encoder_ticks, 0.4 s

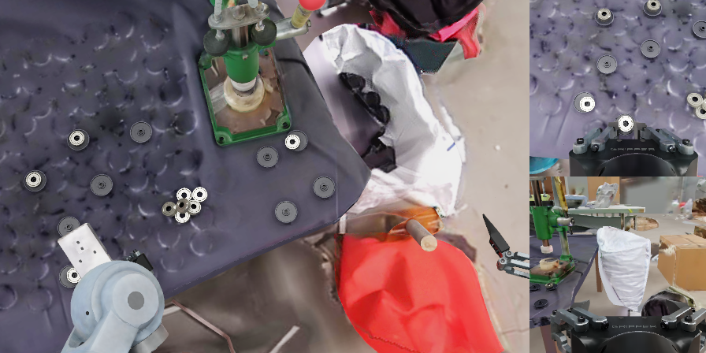R joints -99 80 34 128 9 -14 -5, 412 -210 110, 95 14 -29, 15 -99 0, 103. L joints -12 -26 62 -100 -137 26 -59, 500 330 24, 29 7 -95, 26 -97 0, 21. Camera 291 183 1215, 22 -7 -97, -31 -95 0
921,2953,2430,3505,2153,1890,1996,103,1913,1747,2758,911,490,2339,1378,21

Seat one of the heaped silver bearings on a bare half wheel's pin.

921,2953,2430,3505,2153,1890,1996,103,1903,1746,2777,912,491,2333,1386,18
